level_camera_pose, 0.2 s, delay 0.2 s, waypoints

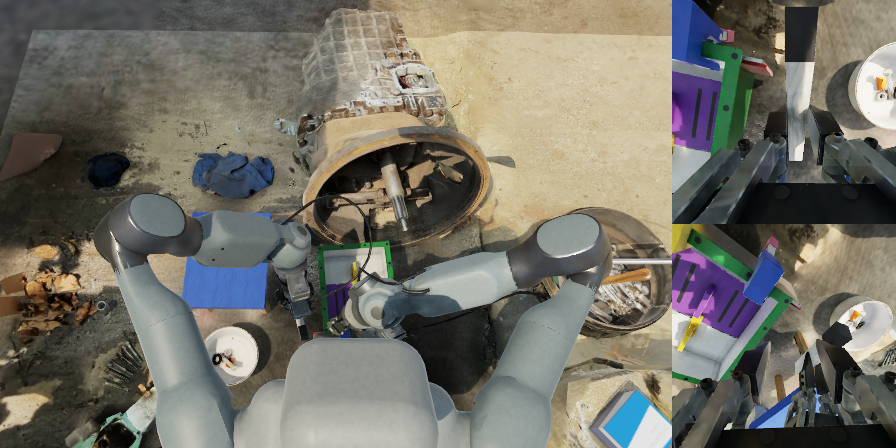R -14 1281 268, -34 94 8, -68 -18 -71, 40. L -109 1348 300, 1 96 -29, -95 -8 -30, 16. Camera 1583, -1 93 38, 100 1 0
R497820317466594508432482429040 L473837325501596471405492470016

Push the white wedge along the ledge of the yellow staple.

R497820317466594507432481429040 L476837326505595468412489454000
